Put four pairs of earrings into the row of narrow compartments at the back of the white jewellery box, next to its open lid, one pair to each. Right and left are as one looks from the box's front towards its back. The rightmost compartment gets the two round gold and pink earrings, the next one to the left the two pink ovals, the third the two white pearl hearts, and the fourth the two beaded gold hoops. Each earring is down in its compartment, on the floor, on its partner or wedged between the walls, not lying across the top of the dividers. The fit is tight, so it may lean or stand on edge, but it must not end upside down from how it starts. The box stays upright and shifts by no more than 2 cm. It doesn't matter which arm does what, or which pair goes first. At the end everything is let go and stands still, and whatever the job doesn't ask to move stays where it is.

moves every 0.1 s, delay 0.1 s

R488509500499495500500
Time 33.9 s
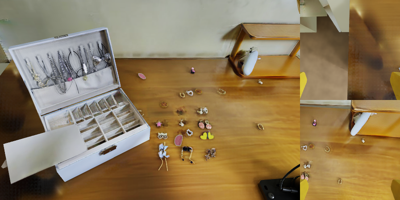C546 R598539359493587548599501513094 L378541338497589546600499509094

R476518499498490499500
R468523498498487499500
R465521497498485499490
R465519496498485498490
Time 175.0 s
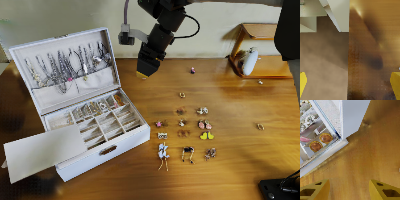C546 R498590365458590488509517598044 L378541338497589546600499509094

R509516547511519480500
R507517544511517482500
R506515537510515485500
R504513529508511490500
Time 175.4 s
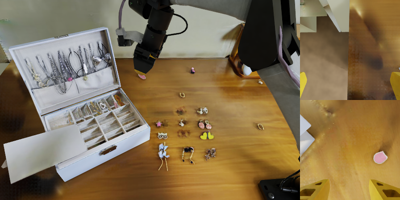C546 R500597376475597498526508596044 L378541338497589546600499509094

R503511522507507494500
R502508518506505497500
R502506515505503498500
R500504515505503499500
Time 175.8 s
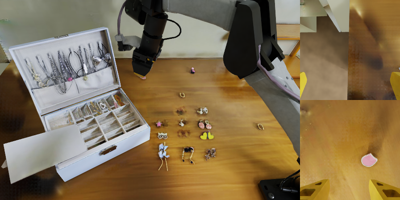C546 R500602380481598502532505595044 L378541338497589546600499509094

R501505514505503499500
R502505514505503499500
R504505512504503498500
R507509509503503497500
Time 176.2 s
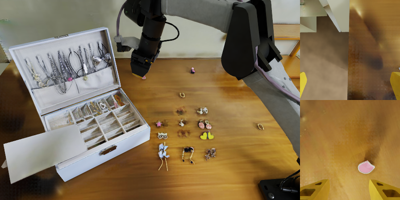C546 R499604382480598503532504595044 L378541338497589546600499509094

R507509508503503497500
R508506507502503497500
R506499508503502498500
R505497509504502498500
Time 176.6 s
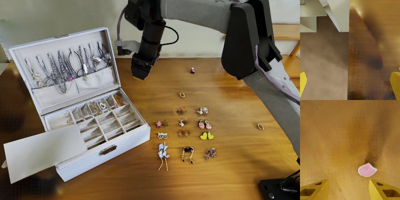C546 R499607382481598502532504595044 L378541338497589546600499509094

R505497508504502498500
R505497508504502498500
R504497507503502499500
R503497505
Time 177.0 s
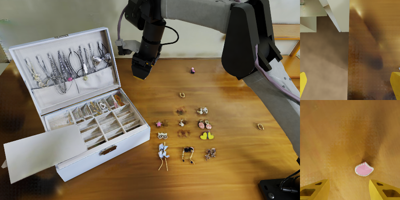C546 R500607383481598504533502594044 L378541338497589546600499509094

R502497503
R500496501
R499497500
R499497500
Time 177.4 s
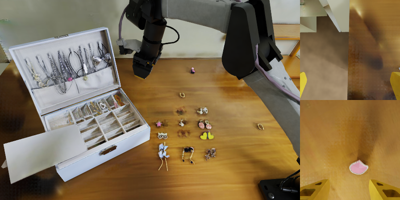C546 R501607384482598506534501594044 L378541338497589546600499509094

R499497499
R499497499
R499497499
R499496500
R499496500
R499496500
R499496500
R499496500
R499496500
R499496500
R499496500
R499496500
R499496501
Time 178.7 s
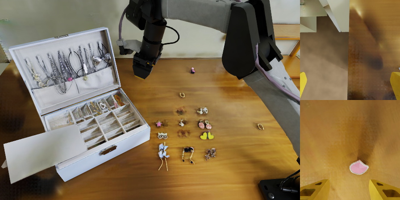C546 R501607384482598506534501594044 L378541338497589546600499509094

R500498501
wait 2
R497503505
R494507510
R493515511
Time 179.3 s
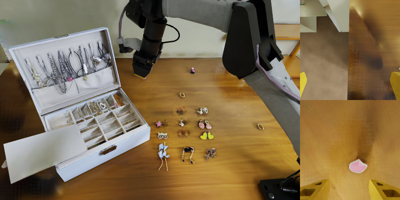C546 R500604385481598507534500594044 L378541338497589546600499509094

R497534508497500497500
R502546503494500494500
R503542501495500495500
R503535501496500496500
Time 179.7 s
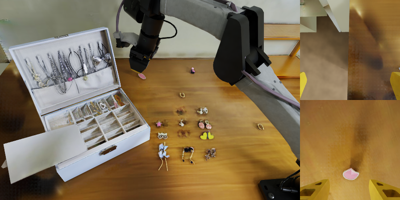C546 R497604388479597509534498594044 L378541338497589546600499509094

R504532500496500497500
R505532500496500496500
R505534499496500496500
R505533499496500496500
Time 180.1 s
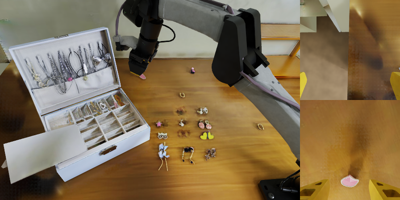C546 R496607389479597510534498594044 L378541338497589546600499509094

R506532498496500496500
R506527498496500496500
R507524497496500496500
R506521498496500496500
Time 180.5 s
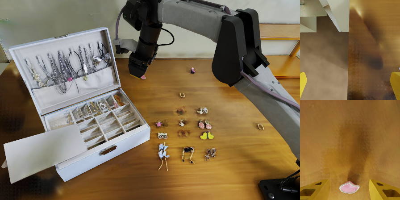C546 R496610389479597509534498594044 L378541338497589546600499509094

R506521498496500496500
R505521499497500497500
R504523499497500497500
R505520498497500497500
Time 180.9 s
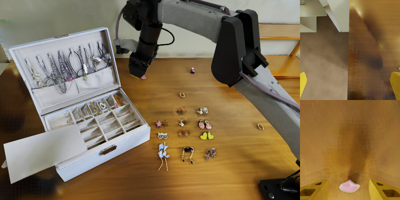C546 R497610389480598509535499594044 L378541338497589546600499509094

R504515498497500498500
R502509498
R501504499
hold
